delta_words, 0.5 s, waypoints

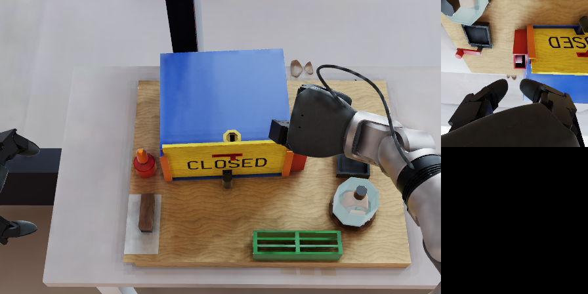R 117 733 399, 4 85 53, -100 6 -1, 17, tips -11 64 125, -11 89 123, -47 34 57. L -254 702 294, 62 74 25, 0 -32 95, 84, tips 34 28 120, 35 125 126, 51 33 44. Camera 892, -1 89 45, 100 1 0

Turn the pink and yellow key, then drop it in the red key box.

R right 40 up 17 near 40 tipnear 13 cw 21 tipleft 22 open 8t500501500i500499500 L right 0 tipaway 0 open 10t501498499i500503500m500500500
